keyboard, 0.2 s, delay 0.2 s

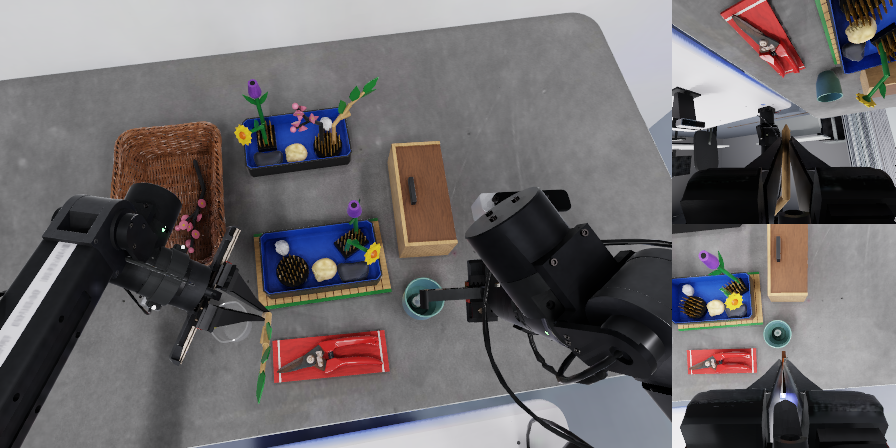R 163 476 111, -5 94 32, 100 3 7, 2. L -95 556 91, 77 59 -24, 34 -6 94, 7. Camera 743, 0 93 36, 100 0 0

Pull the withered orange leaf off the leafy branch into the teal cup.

R> a2 f16 w2 k2 l1 x2 L> d4 i2 e2 l1 x7
